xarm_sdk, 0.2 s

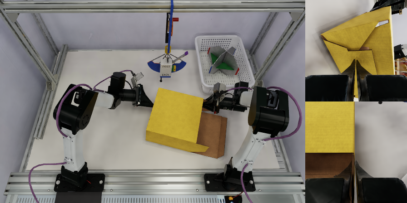R 348 -218 69, 25 96 -16, 97 -25 -1, 2. L 344 10 75, 12 -94 -31, -37 -34 87, 0. Camera -167 1 954, 51 1 -86, 0 -100 -1
right.set_servo_cartesian([347.5, -218.1, 69.3, -178.0, -81.1, 73.3])
right.set_gripper_position(24)
left.set_servo_cartesian([344.2, 10.0, 75.1, 109.9, -23.0, -0.7])
left.set_gripper_position(0)

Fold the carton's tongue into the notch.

right.set_servo_cartesian([345.0, -213.0, 65.6, -189.4, -79.4, 85.5])
right.set_gripper_position(0)
left.set_servo_cartesian([334.2, -11.0, 63.2, 105.8, -20.0, -0.2])
